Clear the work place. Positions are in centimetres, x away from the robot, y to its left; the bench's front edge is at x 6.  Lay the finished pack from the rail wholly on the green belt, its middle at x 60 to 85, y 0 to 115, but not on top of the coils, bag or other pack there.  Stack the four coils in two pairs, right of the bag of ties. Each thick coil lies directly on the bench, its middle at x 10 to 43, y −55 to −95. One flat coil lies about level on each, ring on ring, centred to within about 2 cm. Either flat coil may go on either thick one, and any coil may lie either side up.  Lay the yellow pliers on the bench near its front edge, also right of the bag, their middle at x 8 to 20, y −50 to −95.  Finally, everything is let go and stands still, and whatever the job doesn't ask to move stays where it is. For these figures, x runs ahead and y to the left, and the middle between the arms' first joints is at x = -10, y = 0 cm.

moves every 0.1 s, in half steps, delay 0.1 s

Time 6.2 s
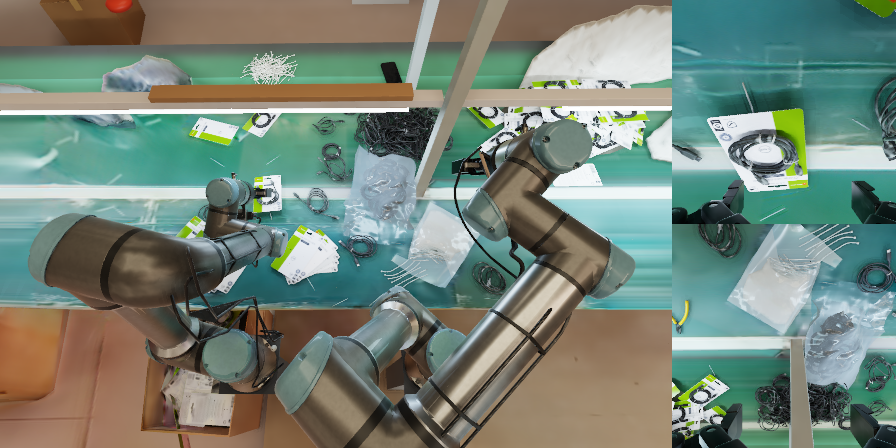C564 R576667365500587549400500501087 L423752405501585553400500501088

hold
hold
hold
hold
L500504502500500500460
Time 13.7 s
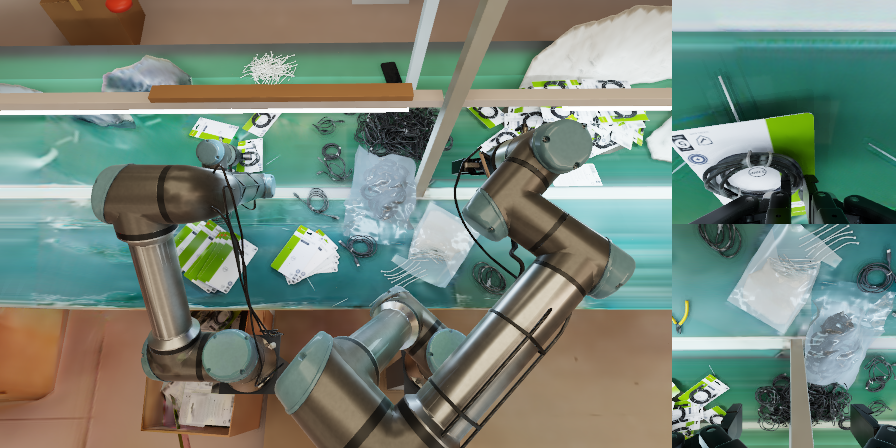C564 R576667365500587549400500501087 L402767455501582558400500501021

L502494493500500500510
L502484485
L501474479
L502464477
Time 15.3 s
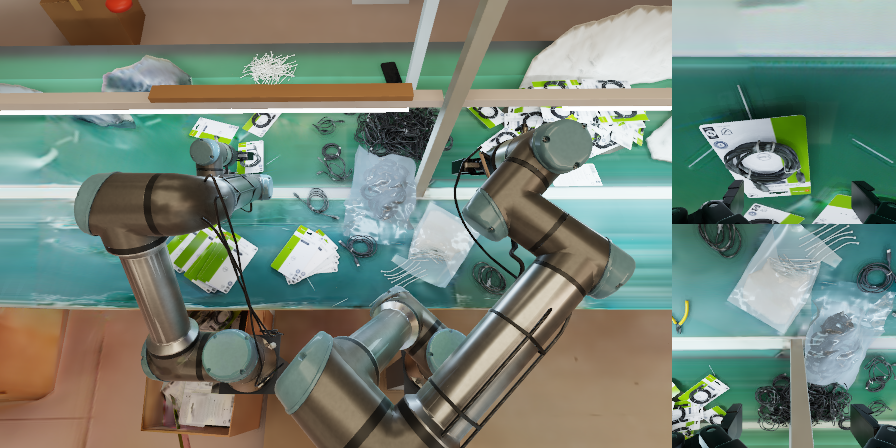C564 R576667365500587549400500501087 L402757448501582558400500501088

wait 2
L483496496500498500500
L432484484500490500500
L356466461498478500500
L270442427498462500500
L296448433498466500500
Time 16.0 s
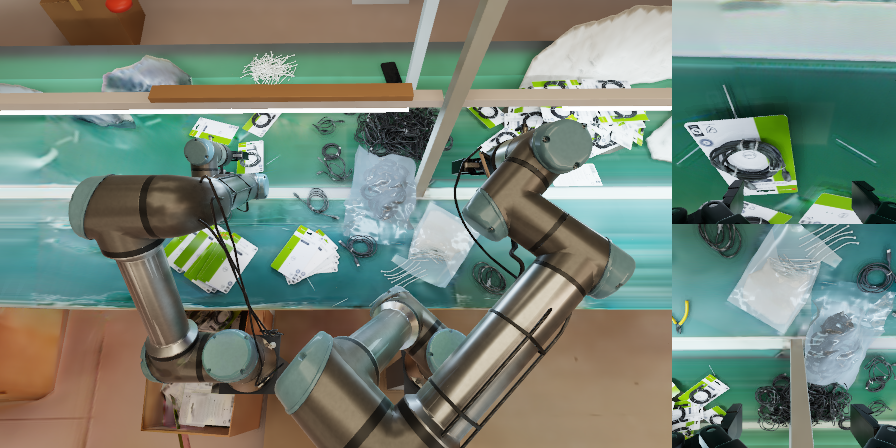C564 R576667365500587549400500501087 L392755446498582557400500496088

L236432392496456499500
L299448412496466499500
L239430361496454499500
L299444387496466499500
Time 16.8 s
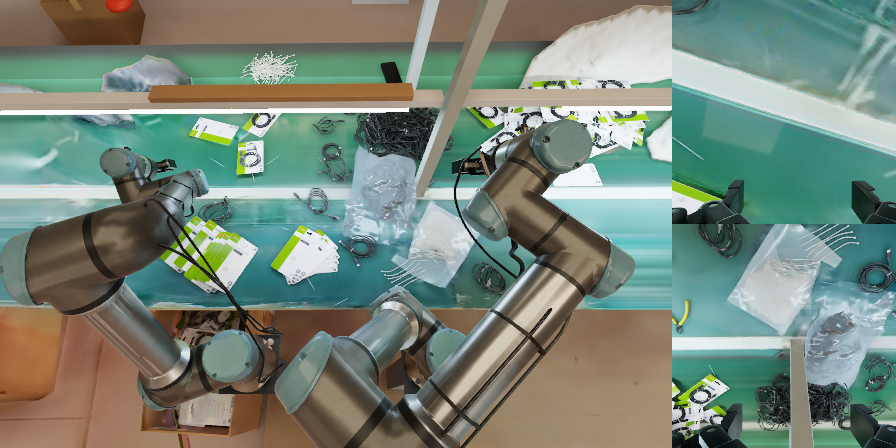C564 R576667365500587549400500501087 L336740417480584550407500462088

L275420267496450499500
L333438317498462499500
L309424253497450497500
L359442306498462499500
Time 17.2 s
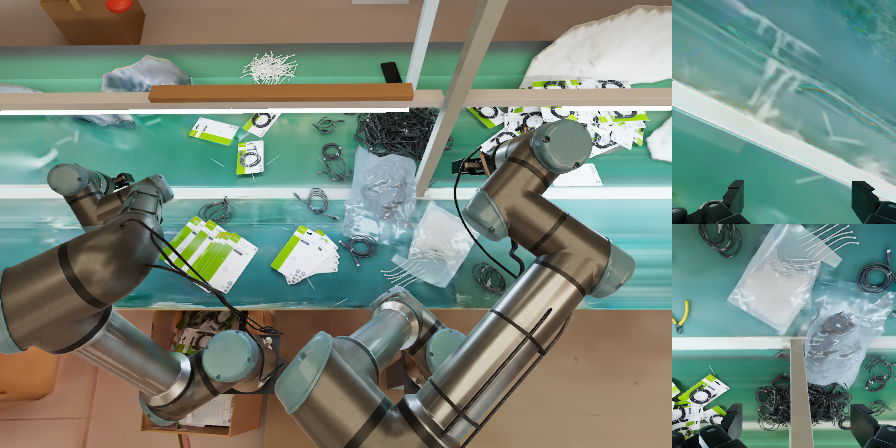C564 R576667365500587549400500501087 L312732392471585544416500446088

L346430254497454497500
L389446309498464499500
L385438269497458497500
L396436254497456497500
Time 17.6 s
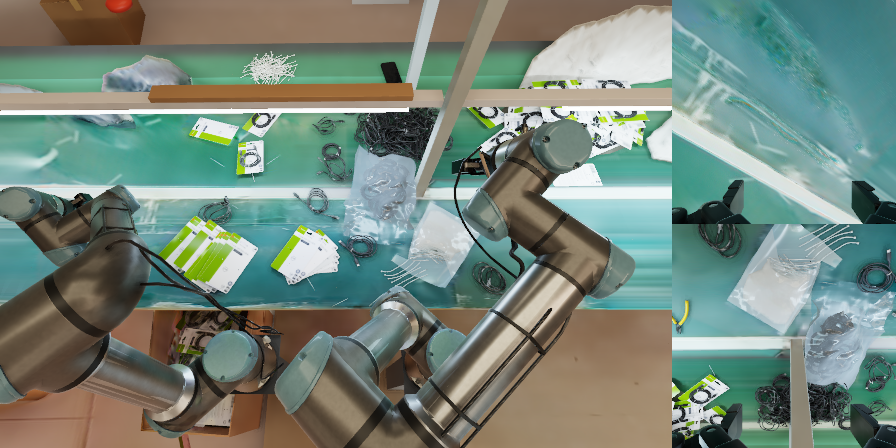C564 R576667365500587549400500501087 L295724366465586538427500432088

L420448301498466499500
L435452312498468499500
L454462355500476498500
L471474398500484498500
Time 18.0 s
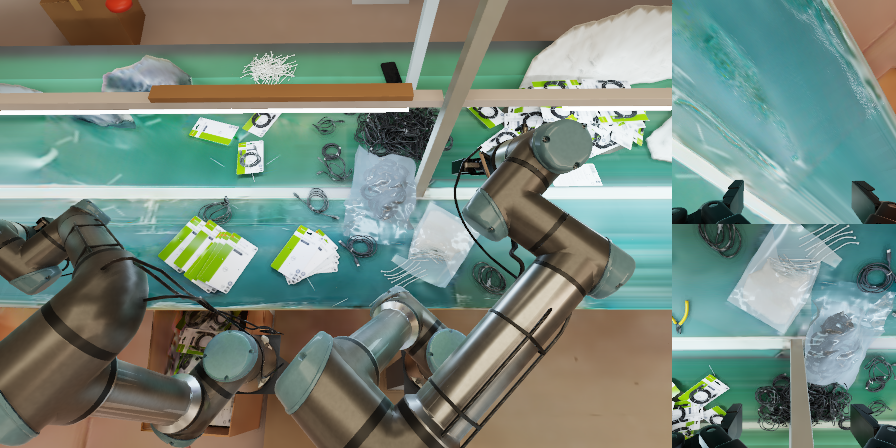C564 R576667365500587549400500501087 L285718341461587531438500422088

L482482436500490500500
L489490466
L494494483
L496498493
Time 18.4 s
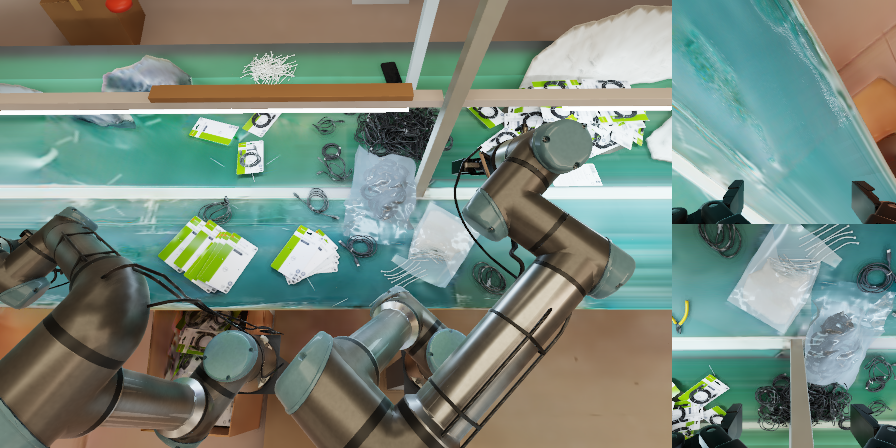C564 R576667365500587549400500501087 L283716334460587530441500419088

L499498496
hold
hold
hold
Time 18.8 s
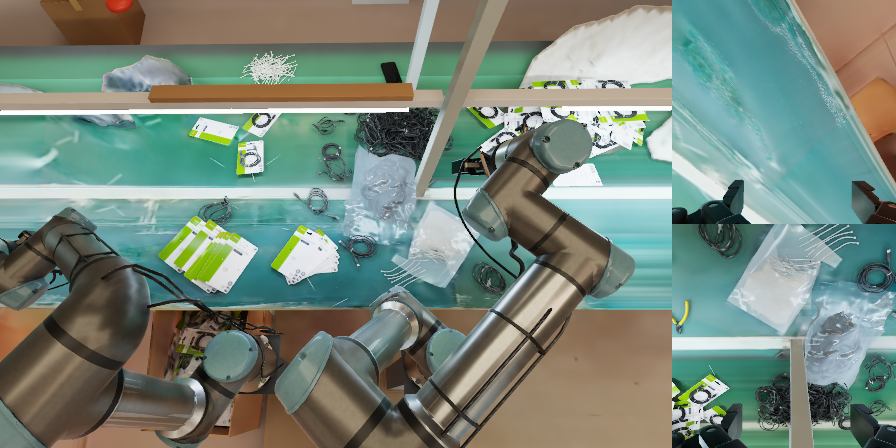C564 R576667365500587549400500501087 L283716333459587529441500419088

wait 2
R509504504
R535516518496502501500
R573536537490506500500
R622564558482510502500
R668596578476512502500
R710634590469514501500
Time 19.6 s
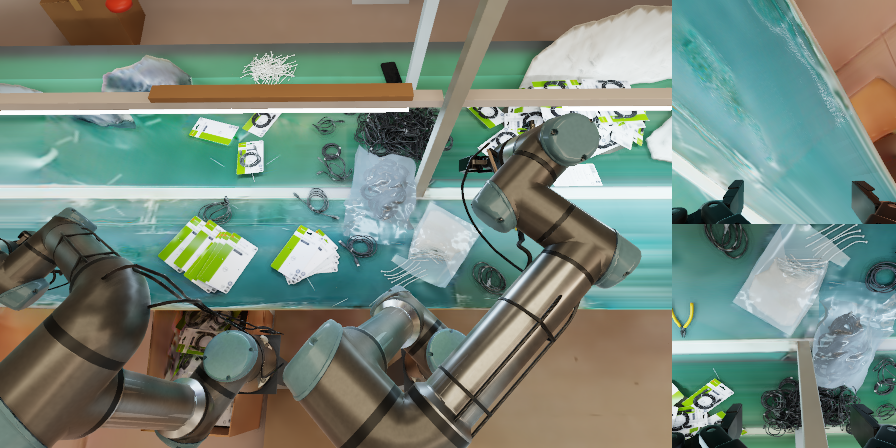C564 R586672370501589545400499504087 L283716333459587529441500419088

R673614573474512502500
R691646574472514503500
R707680572468514504500
R668650555474512502500
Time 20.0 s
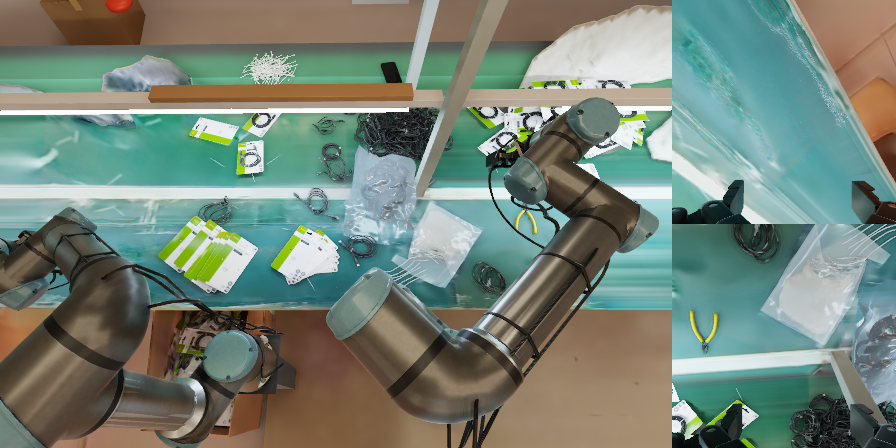C564 R609688380502594534400499510087 L283716333459587529441500419088

R686688553470512503500
R692722543466512504500
R652684532474510502500
R658714523470510503500
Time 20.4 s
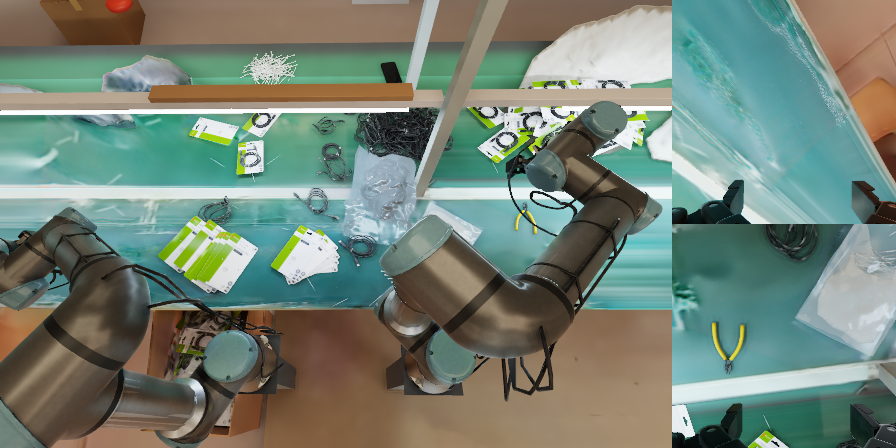C564 R631712386502598521401499515087 L283716333459587529441500419088

R653732511470510503500
R619686506476508502500
R615700498476508502500
R601694491476508504500
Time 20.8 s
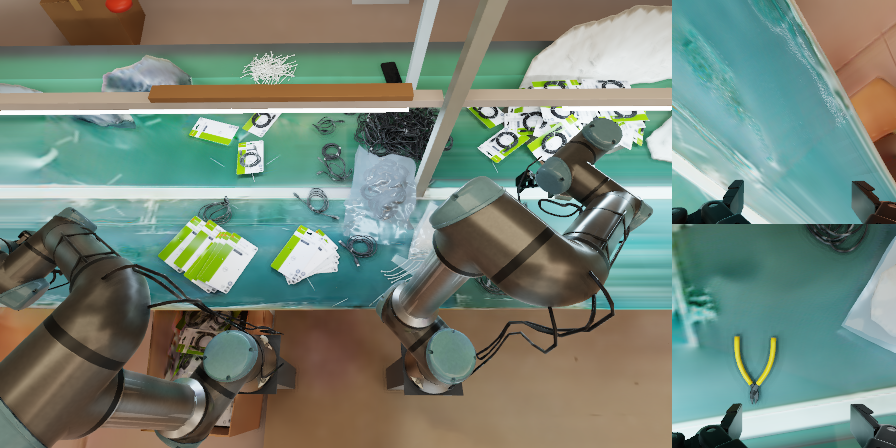C564 R648736388501600510402499519087 L283716333459587529441500419088

R587684487478506503500
R566652486482506502500
R545604489488504501500
R527562491494502501500
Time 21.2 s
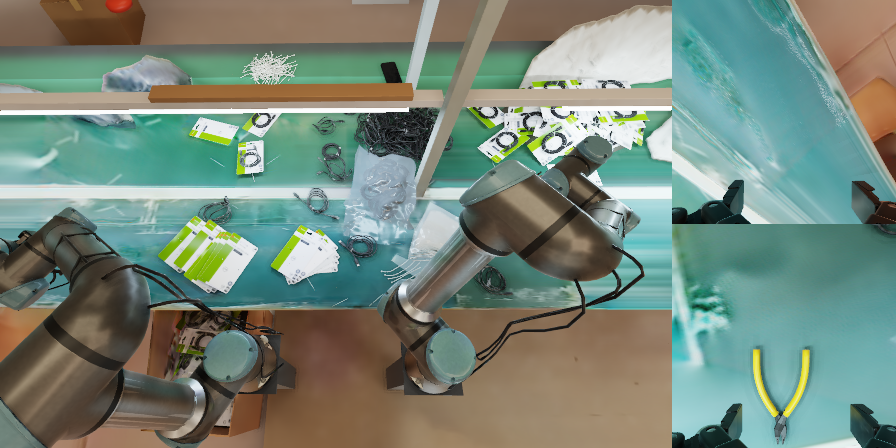C564 R657757386500600501402500521087 L283716333459587529441500419088

R516532496
R508516498
R504508499
R502504500
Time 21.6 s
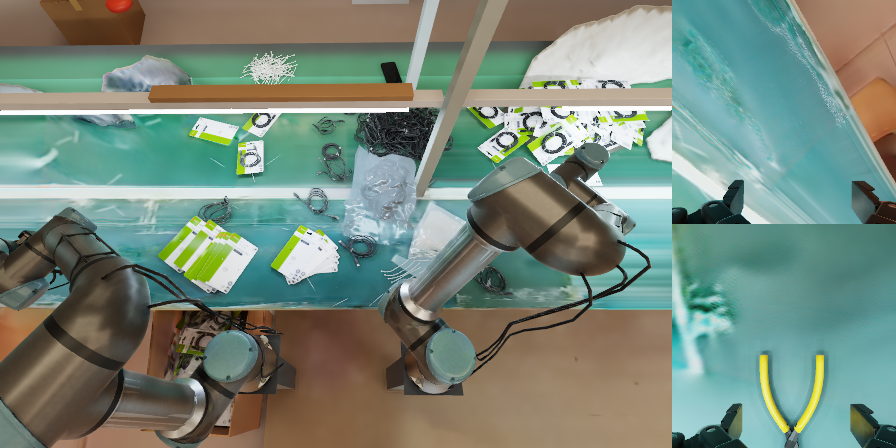C564 R659761386500600500402500522087 L283716333459587529441500419088

hold
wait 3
R500508502
R500518502
R499528504
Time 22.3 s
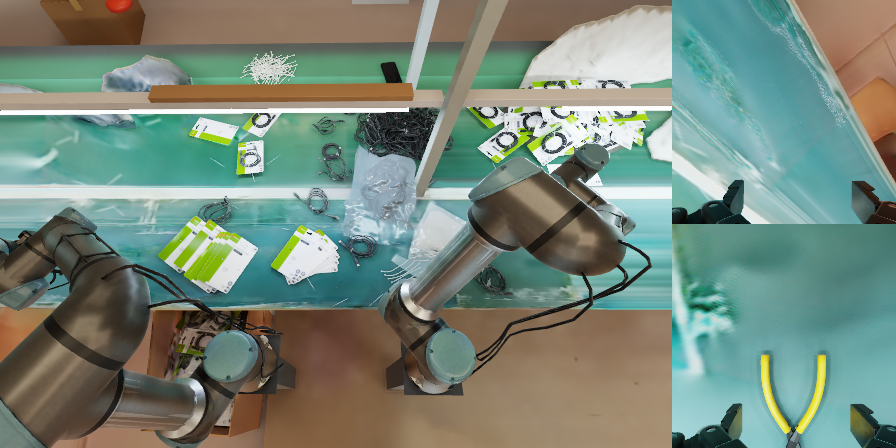C564 R659761386500600500402500522087 L283716333460587529441500419088

R499534504
R499538502
R497538503
R497540503
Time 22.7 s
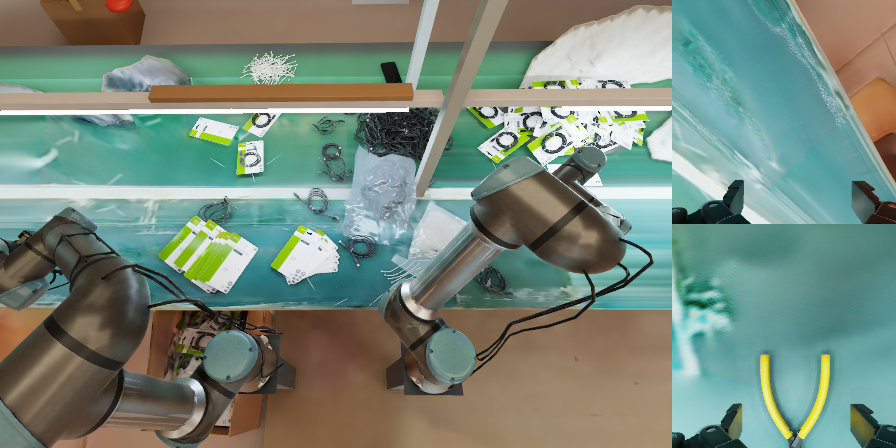C564 R660765386500600500402500522087 L283716333460587529441500419088

R497540503
R497540503
R499540502
R498538500
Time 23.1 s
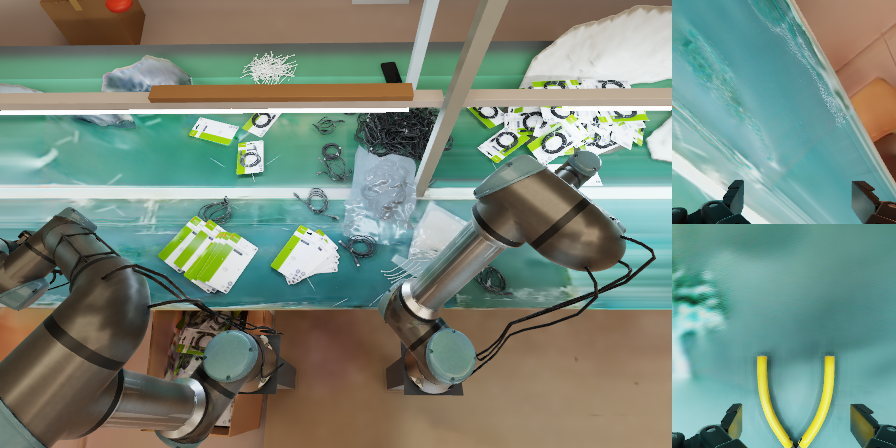C564 R659770386500600500402500522087 L283716333460587529441500419088

R498534500
R498526500498500500460
R498518500498500500460
R498512500498500500460
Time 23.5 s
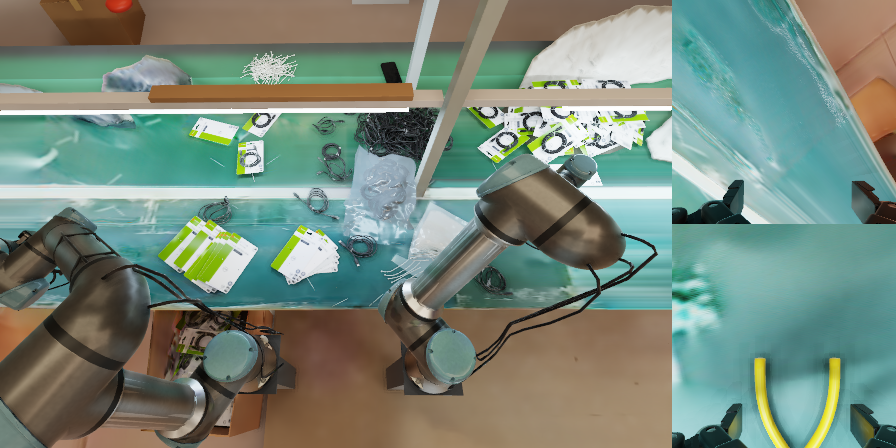C564 R659774387499600500402499522087 L283716333460587529441500419088

R498506500
R500502500500500498460
R500500500500500498460
R500500500500500498460
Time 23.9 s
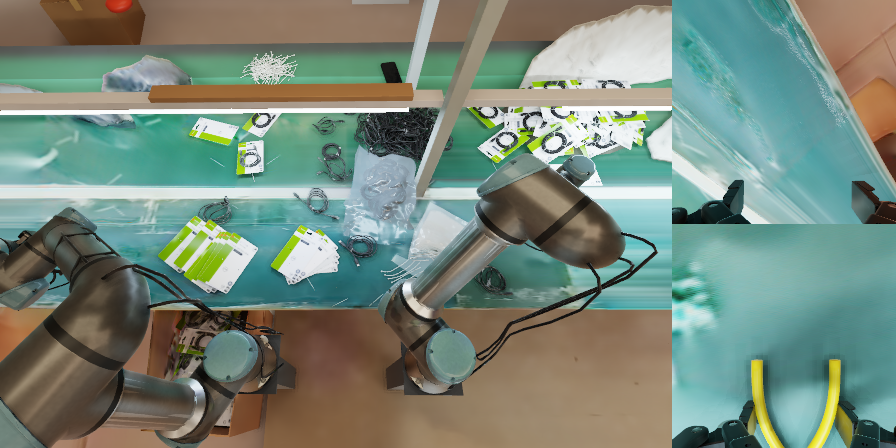C564 R659774387500600500402500522067 L283716333460587529441500419088

R498500500500500500460
R498492499
R498482499
R498474499
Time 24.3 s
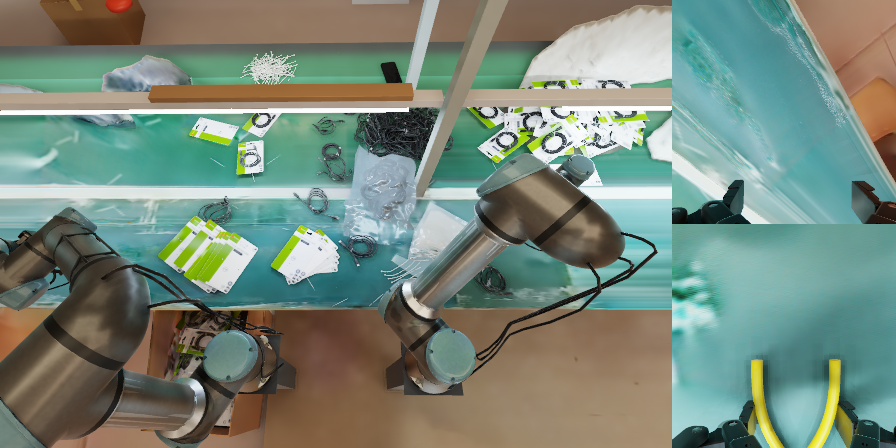C564 R659774387500600500402500522067 L283716333460587529441500419088

R498466500
R500460502
R500460502
R500458502
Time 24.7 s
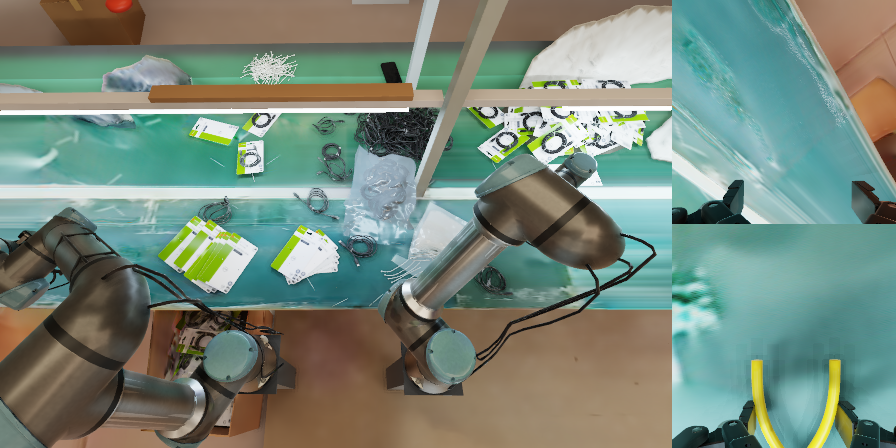C564 R659771386500600499402500522067 L283716333460587529441500419088

R500458502
R500466502
R500476500
R500484500
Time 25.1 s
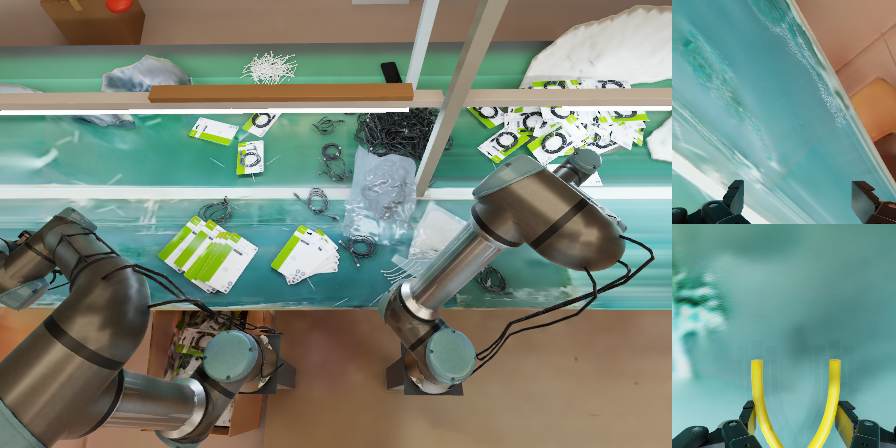C564 R659767386500600499402500522067 L283716333460587529441500419088

R500490500
R500492502
R500494502
R500494502
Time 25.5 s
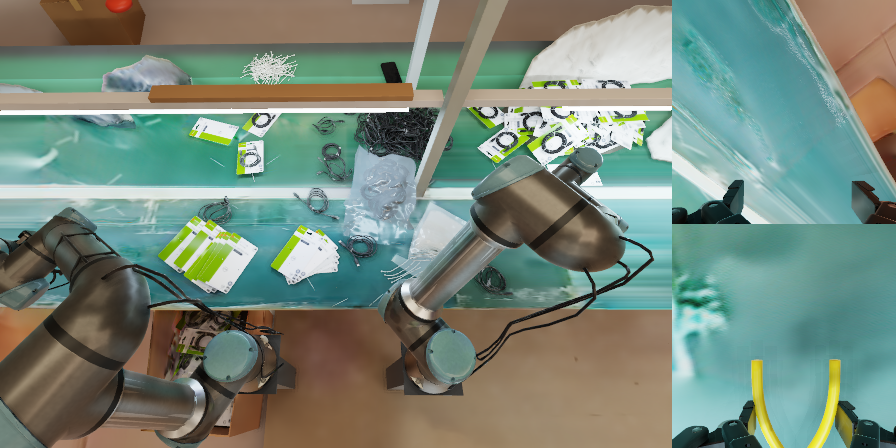C564 R659766386500600499402500522067 L283716333460587529441500419088

hold
hold
hold
hold
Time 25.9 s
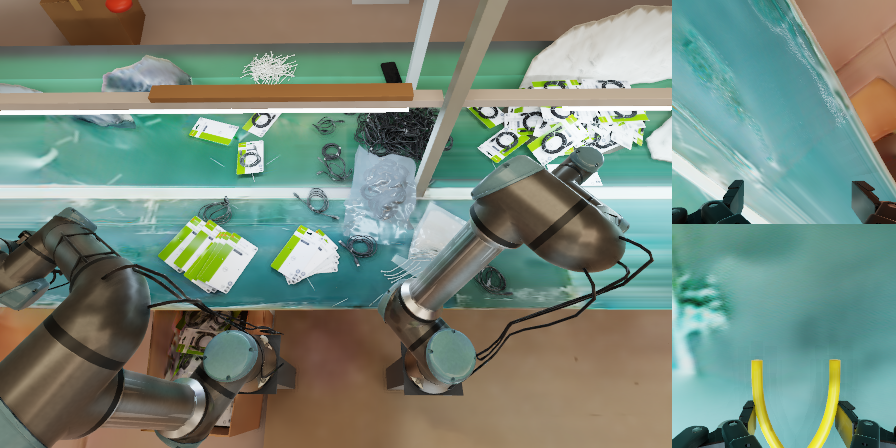C564 R659765387500600500402500522067 L283716333460587529441500419088

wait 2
R525504475500506500490
R579506412500522500490
R647508321500542500490
R636508332500540500490
R669510260500556500490
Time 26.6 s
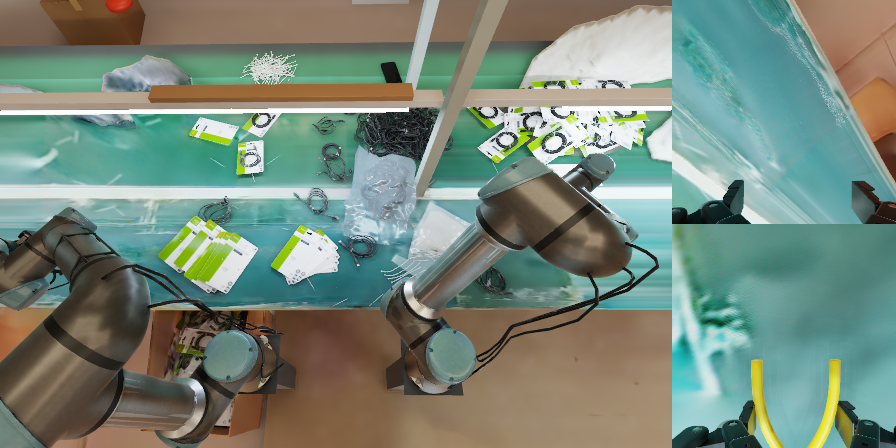C564 R670766375500600500405500532067 L283716333460587529441500419088

R626508310500542500490
R639510255500554500490
R599508311500540500490
R599508284500546500490
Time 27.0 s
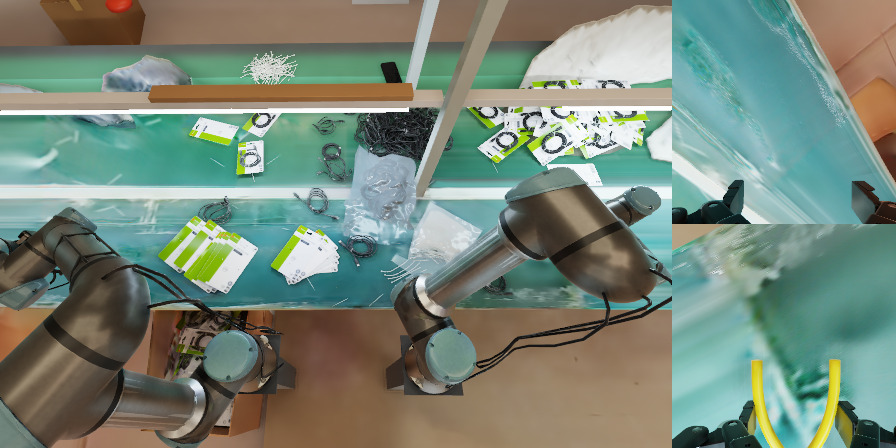C564 R687767349500600500413500550067 L283716333460587529441500419088

R578506308500540500490
R555506355500530500490
R534504403500520500490
R516502447500510500490
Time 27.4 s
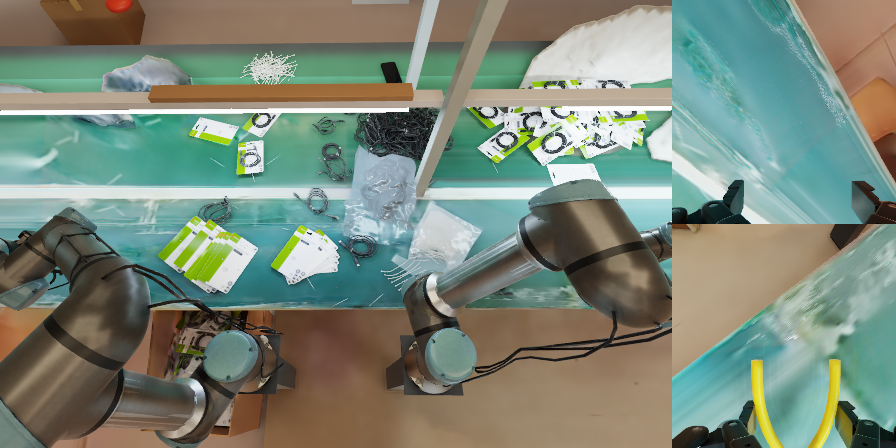C564 R696767328500600500422500563067 L283716333460587529441500419088

R508502473
R503502487
R500502494
hold
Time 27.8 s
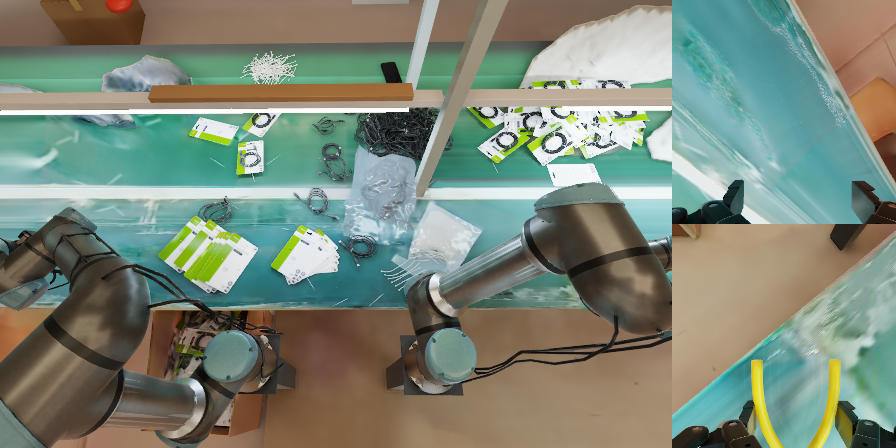C564 R697768325500600500423500564067 L283716333460587529441500419088

hold
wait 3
R500508502
R500516502
R500526502
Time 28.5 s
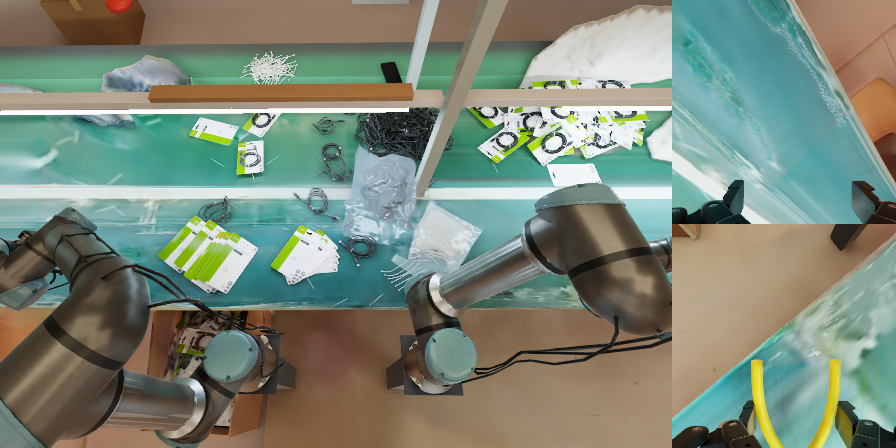C564 R697768325500600500423500564067 L283716333460587529441500419088

R500534502
R500534502
R500532502
R498524500500500500518
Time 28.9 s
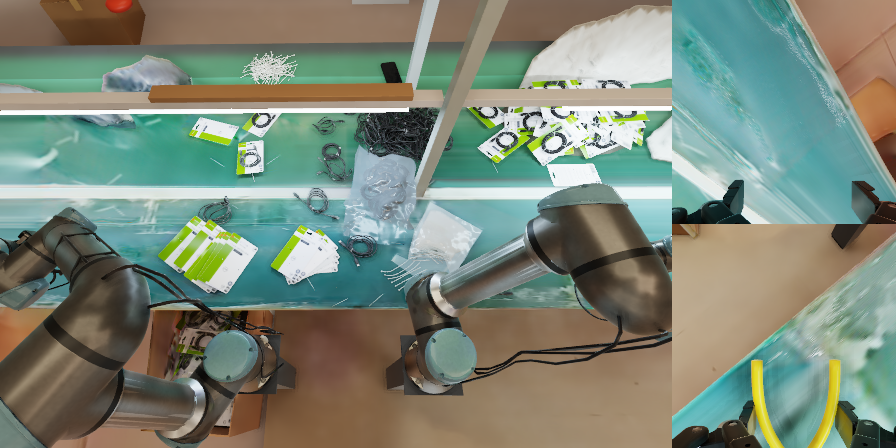C564 R697771325500600500423500564067 L283716333460587529441500419088

R498518500500500500518
R498512500500500500518
R498508500500500500518
R500494500500500500517
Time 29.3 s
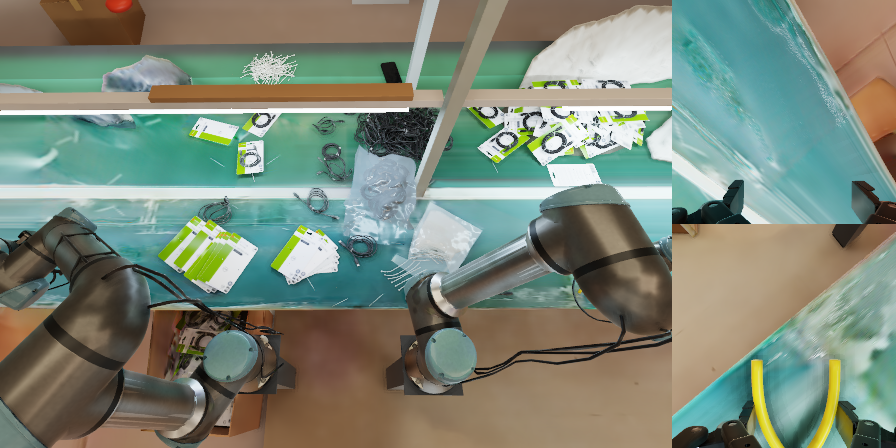C564 R697773325500600500423500564083 L283716333460587529441500419088

R500482500
R500470500500500500460
R500458500500500500460
R502452501500500500460
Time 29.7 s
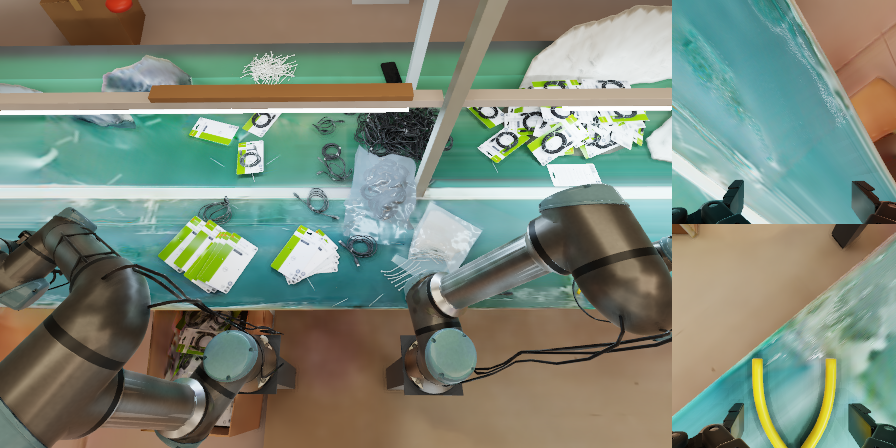C564 R697771325500600500423500564084 L283716333460587529441500419088

R500450502
R500448502500500500466
R500448500500500500481
R502460500500500500494
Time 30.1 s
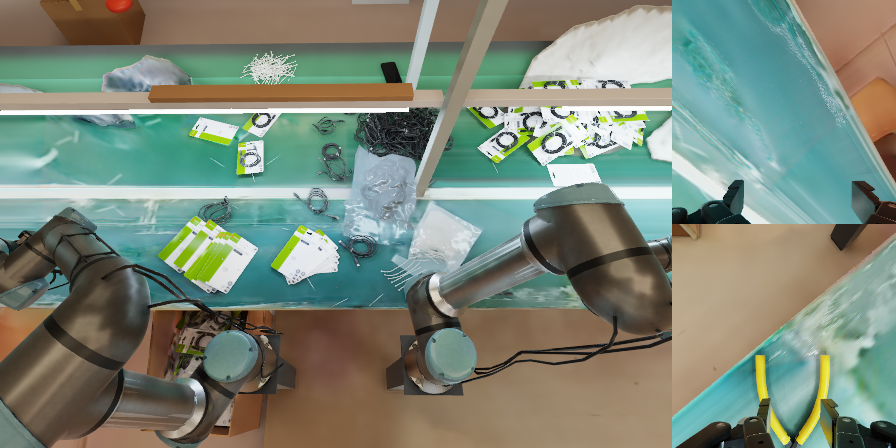C564 R697765325500600500423500564044 L283716333460587529441500419088

R502472500500500500494
R502482500
R502490500
R502494500
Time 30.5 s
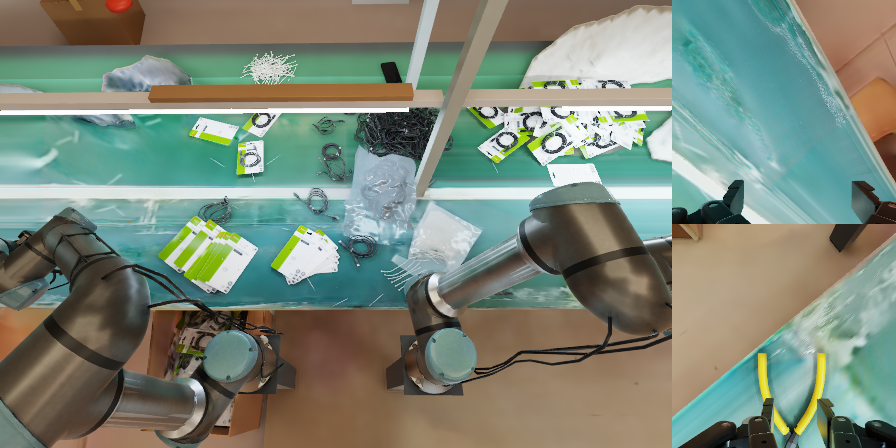C564 R697762325500600500423500564039 L283716333460587529441500419088

R502496500
hold
hold
hold
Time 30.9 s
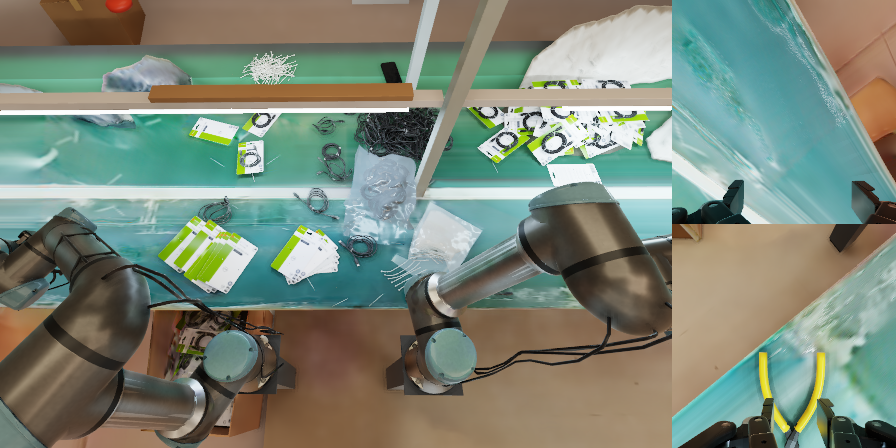C564 R697762325500600500423500564039 L283716333460587529441500419088

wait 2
R481496507500494500500
R431486519500480500500
R356472536500460500500
R277464547500436500500
R302470541500444500500
R255476536500432500500
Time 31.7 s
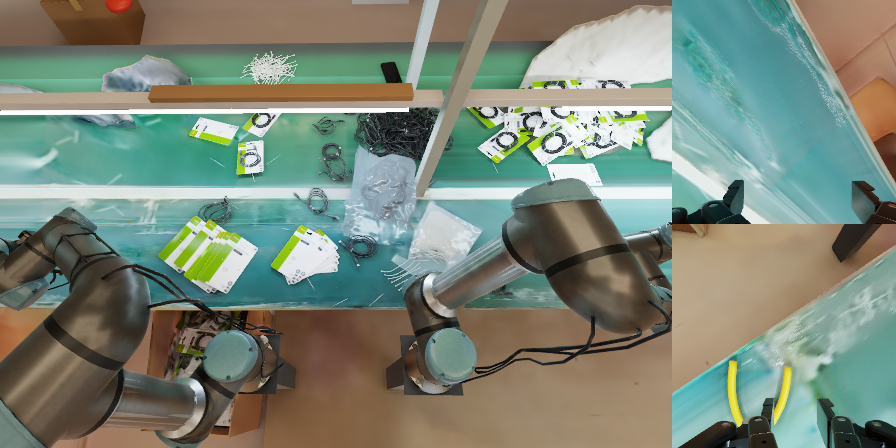C564 R679758329500600500413500549039 L283716333459587529441500419088

R226488525500424500500
R275496517500438500500
R260506506500434500500
R276516496500438500500
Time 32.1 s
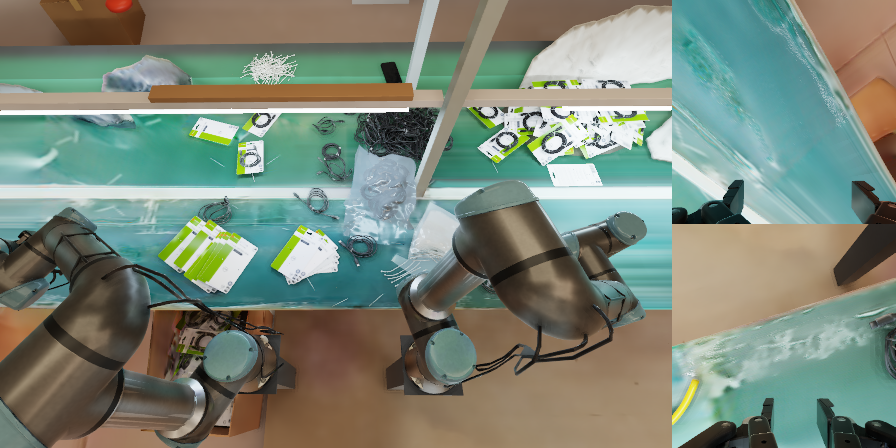C564 R651756332500600500403500523039 L283716333459587529441500419088

R308520492500446500500
R362516493500462500500
R414512495500476500500
R454508497500486500500
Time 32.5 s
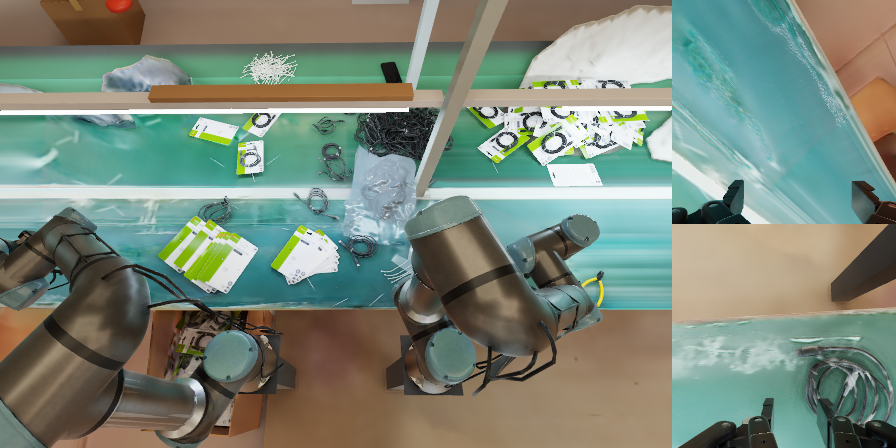C564 R630758331500600500400500503039 L283716333459587529441500419088

R477506498500494500500
R487504499
R494502500
hold
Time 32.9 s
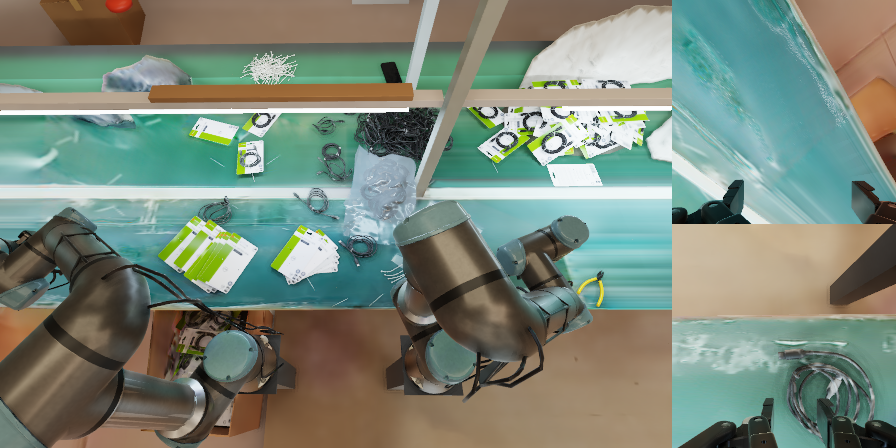C564 R627758331500600500400500501039 L283716333459587529441500419088

hold
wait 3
R500510502
R501522504
R501532504500498500500
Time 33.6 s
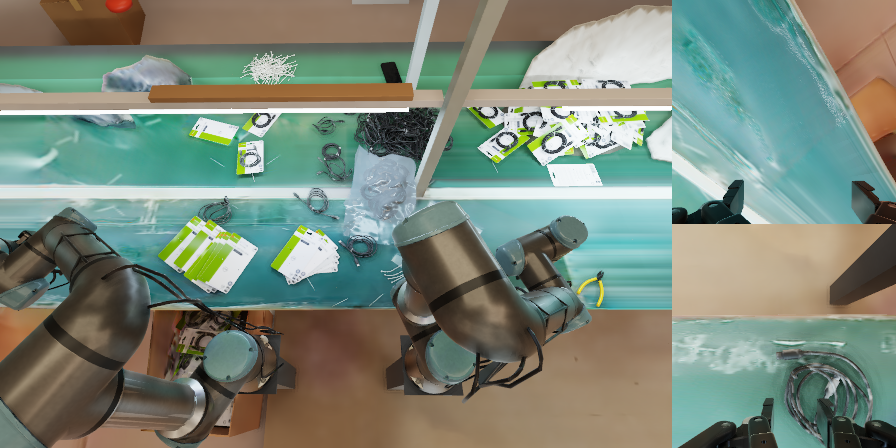C564 R627759331500600500400500501039 L283716333459587529441500419088

R499540504
R499544504
R499546504
R499546502
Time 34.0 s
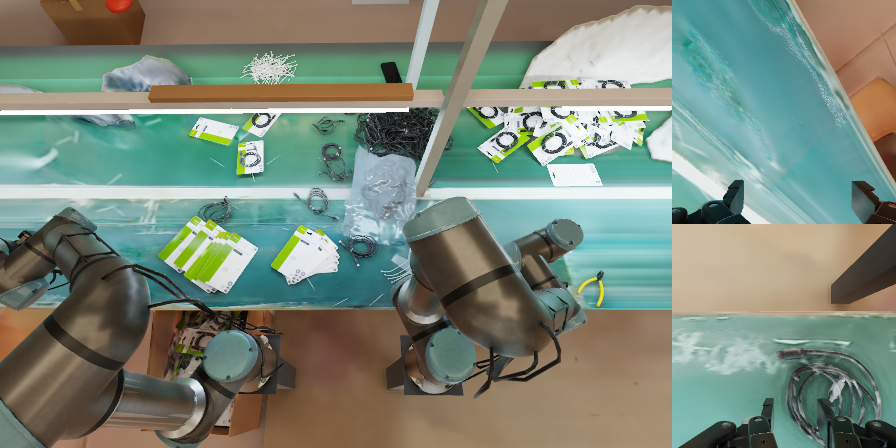C564 R627764332500600500400500500039 L283716333459587529441500419088

R499544502
R498534500
R498530500
R498526500
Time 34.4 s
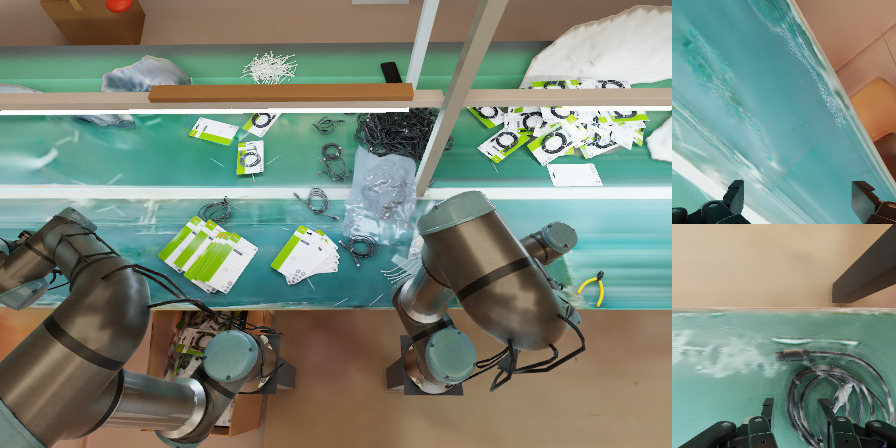C564 R627768332500600500400500500039 L283716333459587529441500419088

R498522500500498500461
R498516500500498500461
R500512500500498500461
R500508500
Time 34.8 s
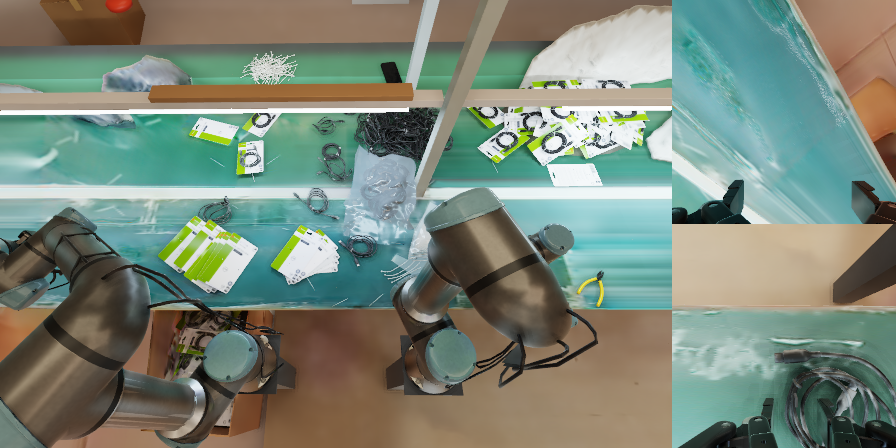C564 R627771332501600500400501499027 L283716333459587529441500419088

R500504500498500500473
R500502498499500502488
R500502498498500500490
R500502498500500502490
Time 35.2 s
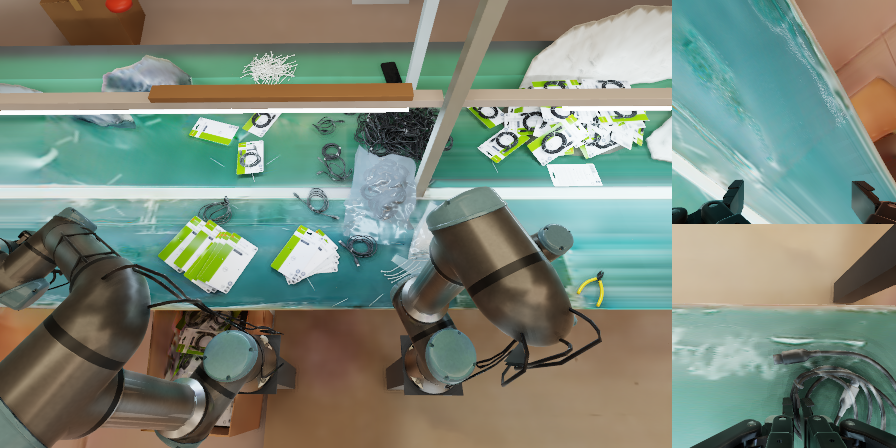C564 R627771332500600500400500499009 L283716333459587529441500419088

R500492498500500500490
R500482498
R500474498
R500466500
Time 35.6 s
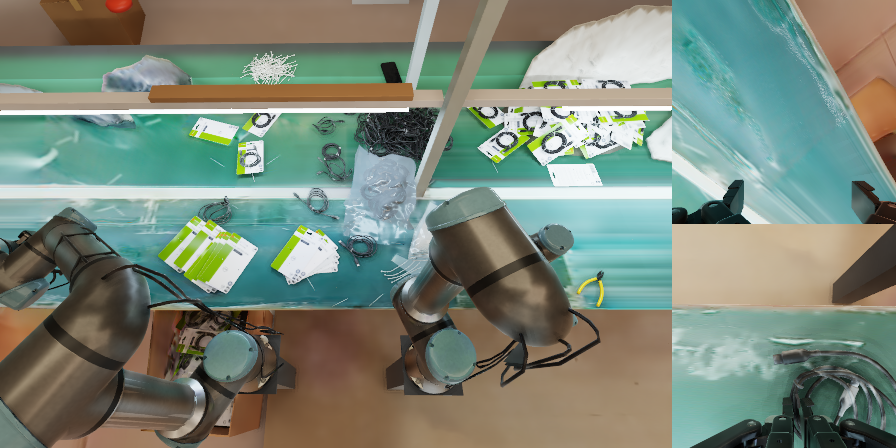C564 R626770332500600500400500499009 L283716333459587529441500419088

R502464500
R502462500
R502462500
R502462500
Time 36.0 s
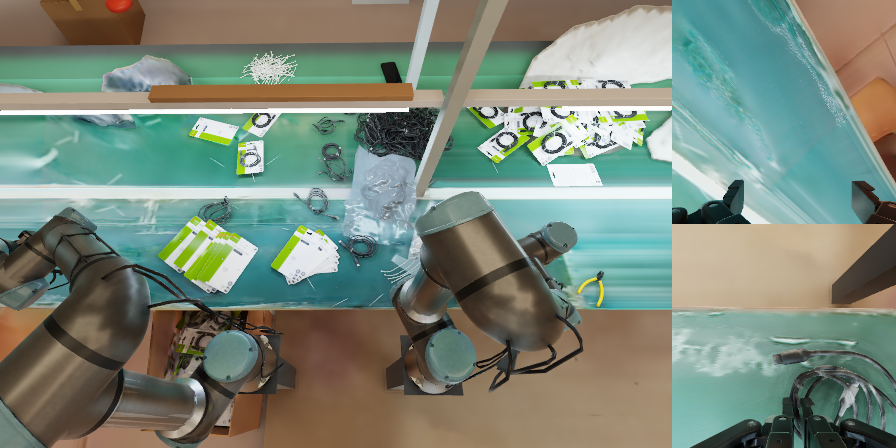C564 R626766332500600500400500499009 L283716333459587529441500419088

R502470500
R502478500
R502486500
R502492500
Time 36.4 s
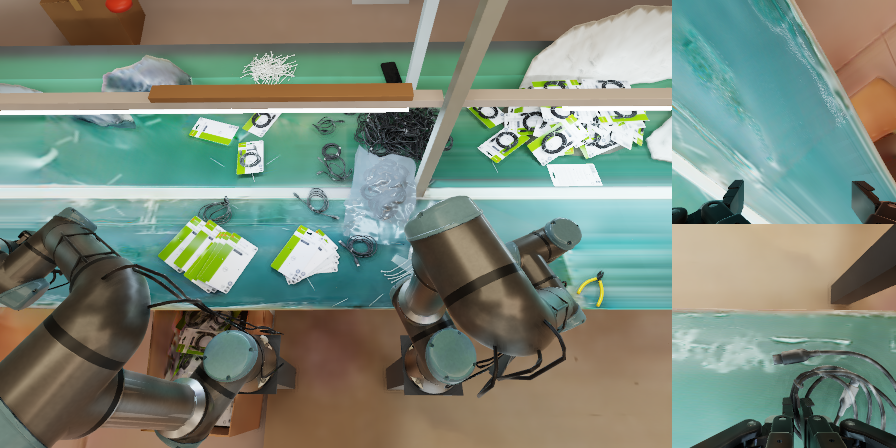C564 R626763332500600500400500499009 L283716333459587529441500419088

R502496500
hold
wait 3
R540498504500504500490
R627500514500514500490
